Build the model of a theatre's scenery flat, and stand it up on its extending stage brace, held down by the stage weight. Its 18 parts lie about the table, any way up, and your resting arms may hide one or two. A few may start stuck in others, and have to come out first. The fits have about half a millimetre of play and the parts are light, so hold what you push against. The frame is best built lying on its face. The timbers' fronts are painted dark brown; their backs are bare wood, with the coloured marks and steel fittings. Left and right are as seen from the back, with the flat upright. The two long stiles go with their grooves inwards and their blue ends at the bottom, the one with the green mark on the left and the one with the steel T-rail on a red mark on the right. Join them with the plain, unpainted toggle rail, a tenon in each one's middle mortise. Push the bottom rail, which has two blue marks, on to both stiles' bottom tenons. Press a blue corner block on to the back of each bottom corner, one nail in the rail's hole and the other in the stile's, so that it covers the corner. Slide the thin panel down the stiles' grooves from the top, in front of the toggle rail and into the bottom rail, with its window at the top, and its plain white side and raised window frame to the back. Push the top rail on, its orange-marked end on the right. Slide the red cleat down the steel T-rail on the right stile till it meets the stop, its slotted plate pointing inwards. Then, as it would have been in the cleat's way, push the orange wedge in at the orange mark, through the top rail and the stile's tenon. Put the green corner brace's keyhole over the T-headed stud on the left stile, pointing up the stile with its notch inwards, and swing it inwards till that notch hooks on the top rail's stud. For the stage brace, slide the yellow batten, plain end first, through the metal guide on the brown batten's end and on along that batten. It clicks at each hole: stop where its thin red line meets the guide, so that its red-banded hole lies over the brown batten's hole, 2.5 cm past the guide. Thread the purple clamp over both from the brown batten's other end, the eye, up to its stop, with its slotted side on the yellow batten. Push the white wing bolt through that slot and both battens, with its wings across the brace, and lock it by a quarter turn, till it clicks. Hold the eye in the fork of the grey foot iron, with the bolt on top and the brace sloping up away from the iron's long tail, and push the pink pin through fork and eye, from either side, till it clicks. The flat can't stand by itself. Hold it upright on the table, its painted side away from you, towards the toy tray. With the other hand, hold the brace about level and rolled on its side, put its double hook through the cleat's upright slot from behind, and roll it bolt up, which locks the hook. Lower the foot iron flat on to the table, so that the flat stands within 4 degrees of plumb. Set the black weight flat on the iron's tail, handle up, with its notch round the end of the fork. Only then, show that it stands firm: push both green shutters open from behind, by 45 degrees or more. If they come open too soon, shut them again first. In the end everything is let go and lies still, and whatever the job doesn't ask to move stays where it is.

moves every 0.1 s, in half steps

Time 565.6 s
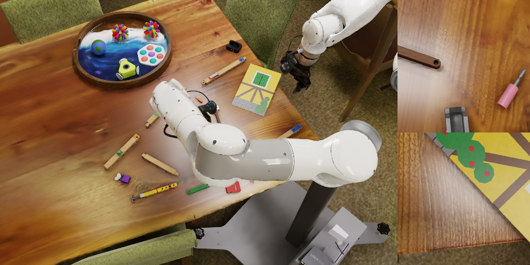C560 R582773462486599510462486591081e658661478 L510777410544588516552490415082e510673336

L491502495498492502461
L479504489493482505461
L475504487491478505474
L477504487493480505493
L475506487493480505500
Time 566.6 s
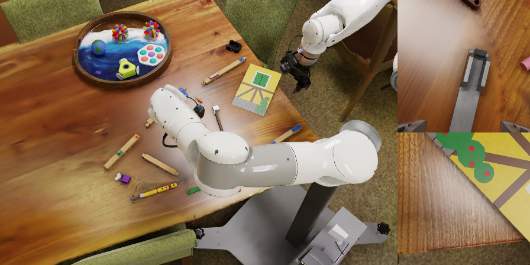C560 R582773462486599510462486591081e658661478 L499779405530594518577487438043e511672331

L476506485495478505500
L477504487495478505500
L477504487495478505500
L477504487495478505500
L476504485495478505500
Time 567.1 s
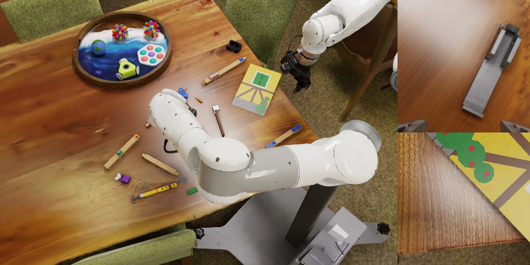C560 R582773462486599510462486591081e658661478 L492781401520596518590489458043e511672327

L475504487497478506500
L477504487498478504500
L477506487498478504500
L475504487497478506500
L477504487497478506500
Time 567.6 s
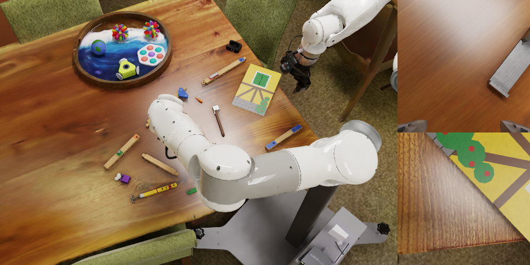C560 R582773462486599510462486591081e658661478 L486782397513597519597492475043e512673324

L477502489499478506500
L477502491500478504500
L477502489502478504500
L475504489501478506500
L477506487500478504500
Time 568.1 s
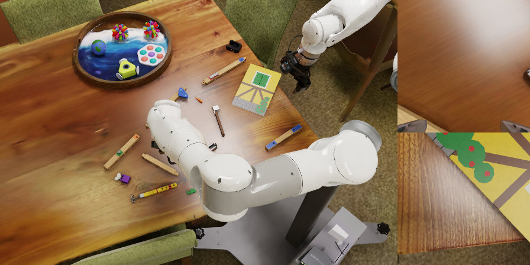C560 R582773462486599510462486591081e658661478 L479783394503598520600497498043e513675319

L479504489500480504500
L475504487501478506500
L477504487502478504500
L479506487502478504500e502494496
L475504489502478504500e502492496
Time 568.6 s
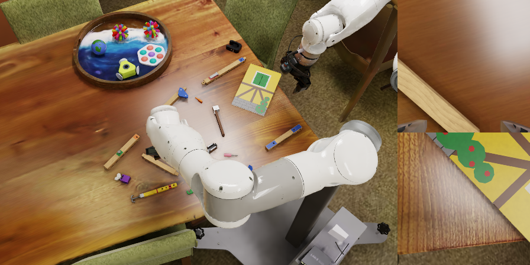C560 R582773462486599510462486591081e658661478 L473784391495598521598501518043e514677316

L476506483500478504500
L476506483501478506500
L475506487503478506500
L479506489503478504500e503496494
L479504487503478504500e502492498
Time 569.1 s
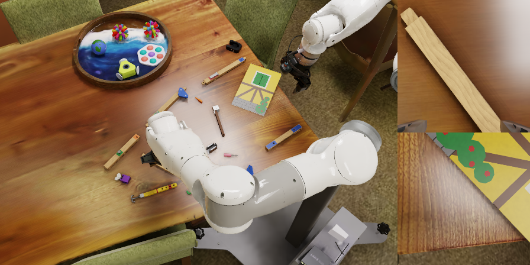C560 R582773462486599510462486591081e658661478 L466785387486597521592505538043e514678313

L476504483502478504500
L478506483503478504500
L476506485503478504500
L479506487505478505500
L475504489505478505500
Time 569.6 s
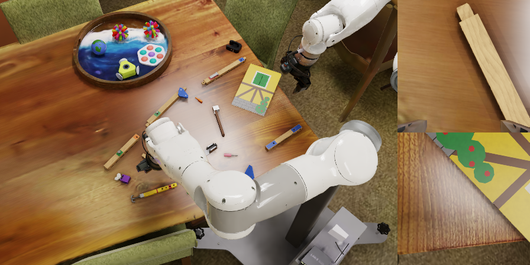C560 R582773462486599510462486591081e658661478 L460787384478595520583508556043e515679311

L478506485506478503500e502496498
L475504487505478505500e502494498
L474506481503478506500
L476506483505480505500
L480508483506480503500
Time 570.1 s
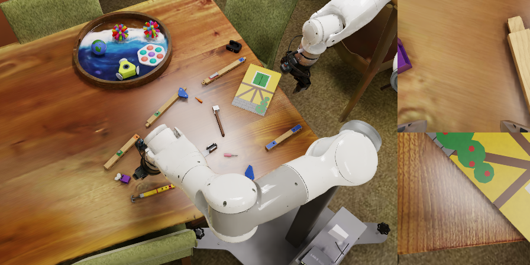C560 R582773462486599510462486591081e658661478 L454788380470593520570507571043e516679310

L478506485505478505500
L485502492503486504500
L489504493504490502500
L487504492506488503500
L485504488504486502500
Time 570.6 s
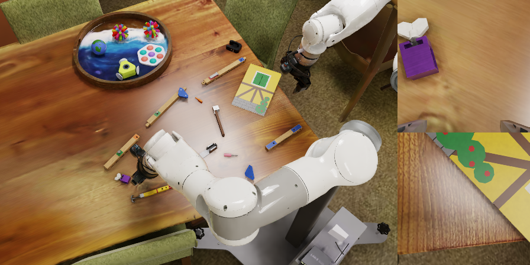C560 R582773462486599510462486591081e658661478 L449789378464591520560506580043e516681308

L483494490506484503500
L479486489507480505500
L479484489509480505500
L481482494509480505500
L479482491509480505500
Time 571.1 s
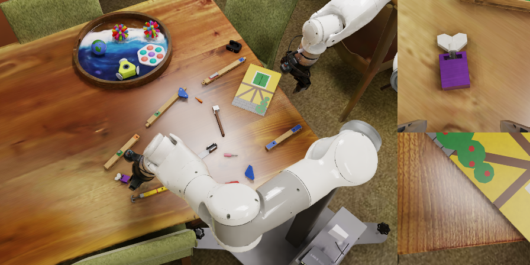C560 R582773462486599510462486591081e658661478 L444786375457588519544503590043e518682305

L481482492509482505500
L489488495506488503500
L498494502
L500496504
L500496504
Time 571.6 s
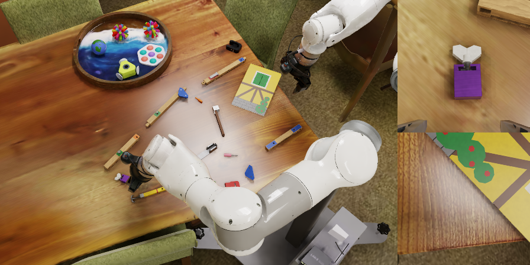C560 R582773462486599510462486591081e658661478 L442784373454587518538500593043e519683304

L500496504
L500496504
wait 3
L494508503
L485516506
L484524502
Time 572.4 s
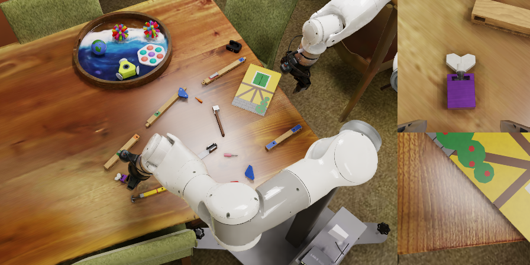C560 R582773462486599510462486591081e658661478 L440785376454587519538500592043e517682307

L484526500500496500500
L486526500
L486526500
L484526500
L484524500498498500500
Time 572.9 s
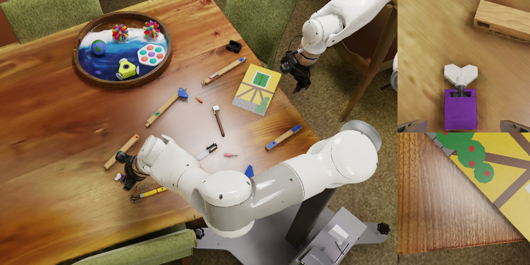C560 R582773462486599510462486591081e658661478 L436791377453586519537500593043e514682313

L490516499
L492512501
L490516501
L490516501500498498500
L490514501
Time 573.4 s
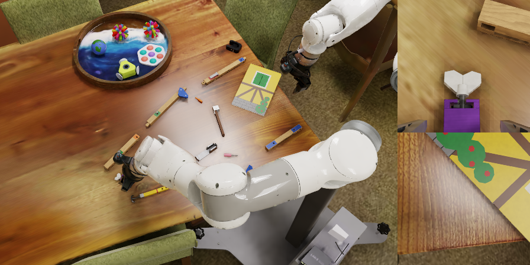C560 R582773462486599510462486591081e658661478 L434794378454587518535500593043e512682318

L490512501
L494510499
L496508498
L496506500
L496508500
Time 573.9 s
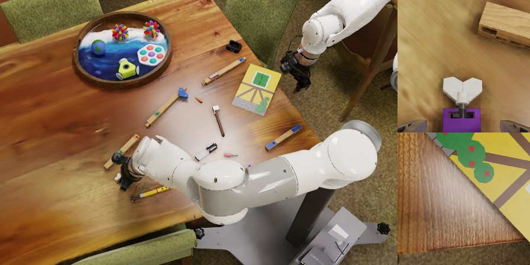C560 R582773462486599510462486591081e658661478 L432795379454587518535500594043e511683320

L496508500
L496508500500498500500
L496508500
L496508498
L496508498
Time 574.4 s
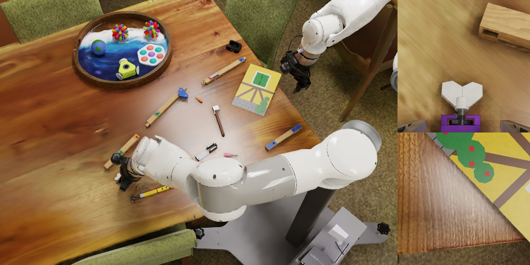C560 R582773462486599510462486591081e658661478 L431797379453587518535500594043e511683322

L496508500
L496508500
L496508498
L496508498
L496508500
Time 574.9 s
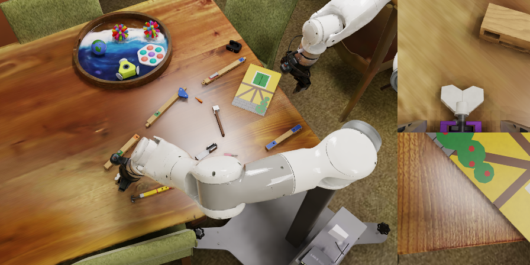C560 R582773462486599510462486591081e658661478 L430798379453587518535500594043e510684323

L496508500
L496508500
L496508498
L496508498
L496508500
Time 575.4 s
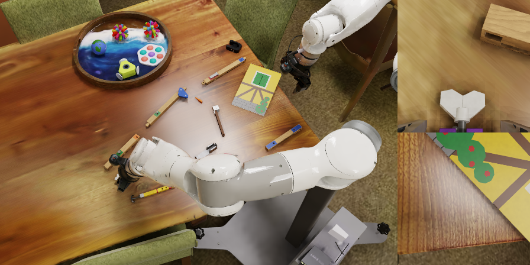C560 R582773462486599510462486591081e658661478 L429800380453587518535500594043e510685325

L498508500
L498508500
L498506498
L498504498
hold
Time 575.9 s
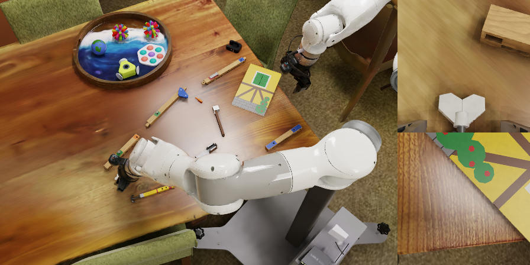C560 R582773462486599510462486591081e658661478 L429800380453587518535500594043e510685326

L500504498
L500504498
L502502498
L500502498
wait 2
L500502500
L500504500
L500504502
L500504502
L500504502
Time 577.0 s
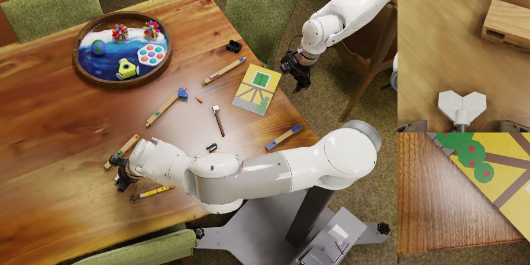C560 R582773462486599510462486591081e658661478 L429802380453587518535500594043e510686327

hold
L500504500
hold
L500504500
L500504500
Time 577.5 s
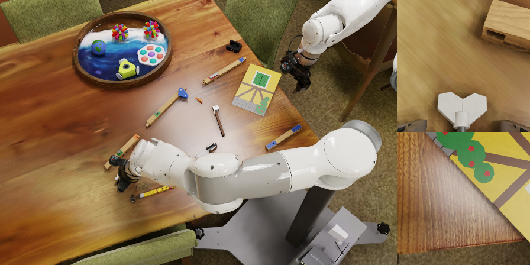C560 R582773462486599510462486591081e658661478 L429802380453587518534499594043e509686327

L500500500
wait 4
L502500498
L502498496
L502498496
L500500496
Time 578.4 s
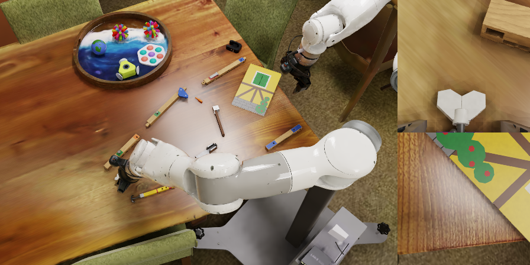C560 R582773462486599510462486591081e658661478 L429802380454587518535499594043e510686326

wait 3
L498498498
hold
L498498498500500500460
L500500498500500500460
L500500500500500500472
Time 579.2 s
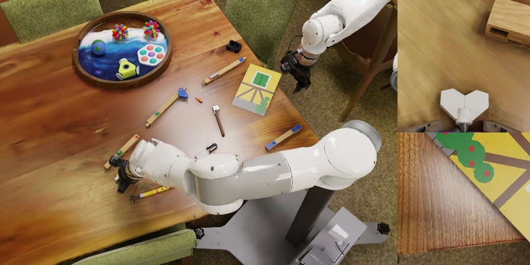C560 R582773462486599510462486591081e658661478 L429802379453587518534499594024e510686326

L500500502500500500477
L500500502500500500477
L500500500500500500477
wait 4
R496500498500500502461 L502488500
R493500495502500502461 L504476502
R491502491502500502475e479470489 L503470504
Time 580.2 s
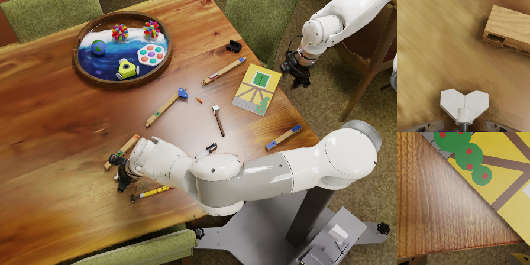C560 R580774462484598510463485591046e657660478 L429799379453587517534500594024e510684325

R491502491500498502494e474460485 L506470503498502500490
R494502497 L506470503
L503482504
R494500497502500502500e482470484 L509488505500504500490
R491500495502498504500e476462479 L517486508498506498490
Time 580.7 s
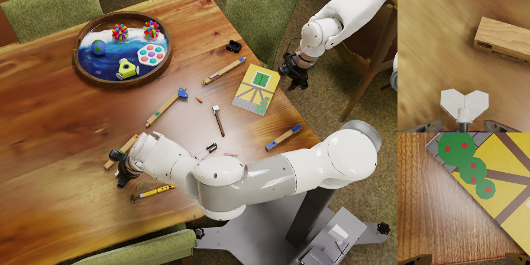C560 R578774460482598510462484591043e652653475 L431793380454587517536501593024e511682322

R495500495 L521482513498508498490
R495502493502500502500 L520482515500508500490
R493500493 L517488508
R490502487502498504500e478478485 L521492511498508498490
R480502483501498506500e470476482 L523492513498512498490
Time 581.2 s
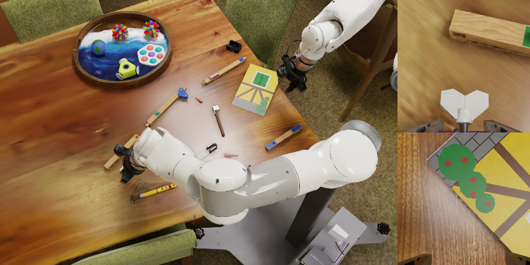C560 R575774458479597511462481590043e648649472 L436790383456588519542501591024e512680319

R482502486503498504500 L524492517498516498490
R480502483503498506500 L528498516497520496490
R478502479501496506500 L528498517497520496490
R480504481501496506500 L522498515498518496490
R480502483501498506500 L522498515498520498490
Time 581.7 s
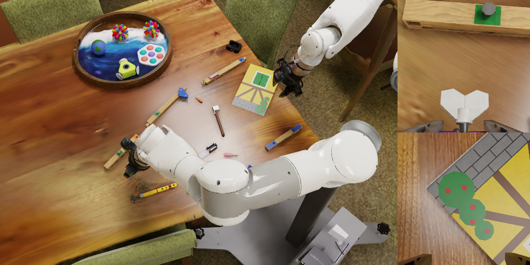C560 R570774455473595513461477589043e642649471 L442789387462590524557502582024e512679318

R480502479501498506500 L525500513498520498490
R478502479501498506500 L528502516498520496490
R480502479501498506500 L527500513498522496490
R478502481503498506500 L524500515498522498490
R478502481501496506500 L524500515498522498490
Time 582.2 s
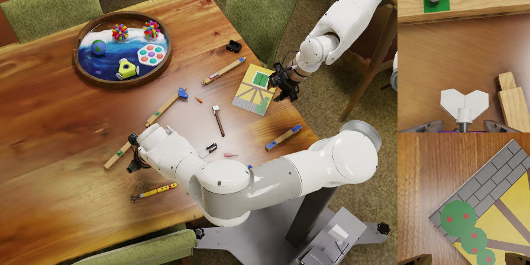C560 R564775451468593515461473588043e637650471 L448789390470591529572502570024e513678318

R478502479501496506500 L526500515498522498490
R478502483503498506500 L526498515500522498490
R480502479501498506500 L528500516500522498490
R480502479501498506500 L527502513498520498490
R480502481501498506500 L526500515500520498490
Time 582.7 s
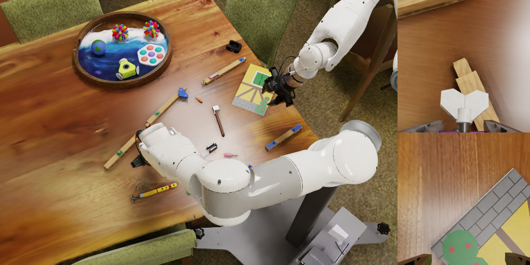C560 R559775446462591516462469587043e632651471 L455789394477592533584501555024e513677318

R478502481501496506500 L526498517500522498490
R478502481503498506500 L526500515500522498490
R476502483503498506500 L524500515502522498490
R478502481501498506500 L524500515502522500490
R476500485501498506500 L525500513500522500490
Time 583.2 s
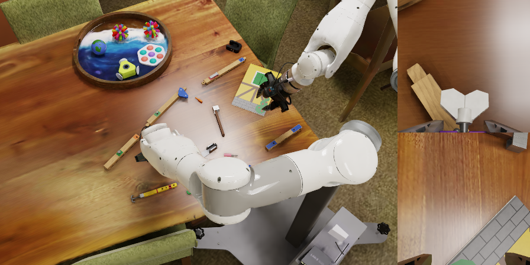C560 R553776442456588517462465585043e626653470 L461789397485591538593500537024e513677318

R478502483501498506500 L528498516502522498490
R478502485503498508500 L524498515502520498490
R487502490 L515500508500512500490
R487500488 L513500508500512500490
R483500488502498504500 L517500510502516500490
